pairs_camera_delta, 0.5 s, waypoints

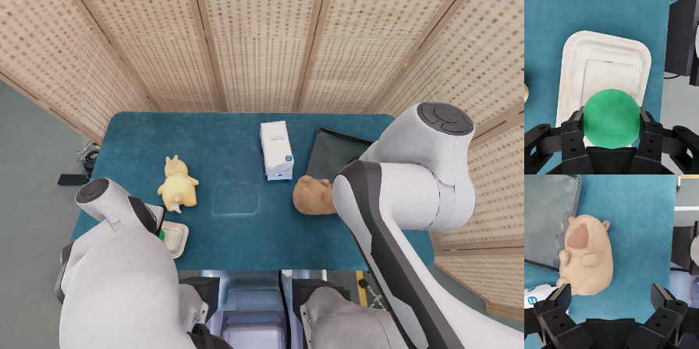R 236 54 581, -1 40 92, -4 92 -40, 85. L -371 212 733, -1 55 84, -1 84 -55, 49. Camera 857, 1 -37 -93

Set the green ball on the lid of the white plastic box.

L: position x=+0 y=+2 z=+4 rotation rx=+0.0 ry=+0.0 rz=-0.1 grip=-40
